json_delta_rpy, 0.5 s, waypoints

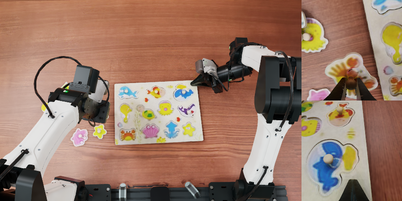R 372 -133 21, -6 83 -56, 100 2 -8, 0. L 256 192 77, 19 -6 -98, -24 -97 2, 10. Camera 12 19 880, 33 0 -94, -2 -100 -1

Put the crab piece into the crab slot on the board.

{"right": {"position": {"x": -12.4, "y": -8.0, "z": -24.0}, "rotation": {"roll": -5.0, "pitch": 3.0, "yaw": 0.9}}, "left": {"position": {"x": -15.9, "y": -30.1, "z": -7.0}, "rotation": {"roll": -4.4, "pitch": 2.5, "yaw": 14.6}, "grip": 0.00}}
